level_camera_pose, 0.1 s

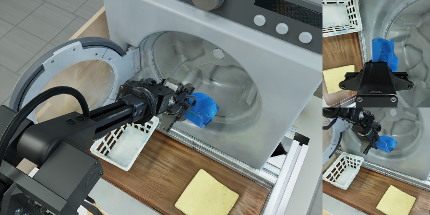R 41 541 345, 25 88 40, 52 -47 71, 5. Camera 715, 0 84 55, 100 0 0
R510635336525588540552453571005

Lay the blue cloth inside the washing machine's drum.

R515634341528584547544445572000
